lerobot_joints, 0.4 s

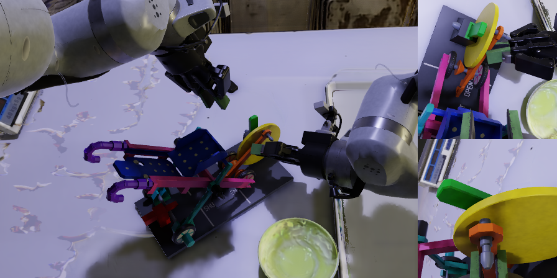R joints -24 39 43 -125 116 143 -111, 556 23 101, 41 86 -32, 35 -47 -81, 13. L joints -2 2 -12 -122 -27 128 29, 545 103 269, 4 -38 -92, -44 -84 32, 30. Camera -8 13 846, 62 13 -78, 9 -99 -9
{"right_j1.pos": -24.4, "right_j2.pos": 39.2, "right_j3.pos": 42.8, "right_j4.pos": -125.3, "right_j5.pos": 115.5, "right_j6.pos": 142.6, "right_j7.pos": -111.2, "right_grip.pos": 15, "left_j1.pos": -2.0, "left_j2.pos": 2.1, "left_j3.pos": -11.5, "left_j4.pos": -122.0, "left_j5.pos": -26.9, "left_j6.pos": 128.4, "left_j7.pos": 29.2, "left_grip.pos": 34}

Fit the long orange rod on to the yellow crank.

{"right_j1.pos": -24.0, "right_j2.pos": 39.5, "right_j3.pos": 42.6, "right_j4.pos": -124.7, "right_j5.pos": 115.5, "right_j6.pos": 142.5, "right_j7.pos": -111.1, "right_grip.pos": 0, "left_j1.pos": -2.0, "left_j2.pos": 2.1, "left_j3.pos": -11.5, "left_j4.pos": -122.0, "left_j5.pos": -26.9, "left_j6.pos": 128.4, "left_j7.pos": 29.2, "left_grip.pos": 33}
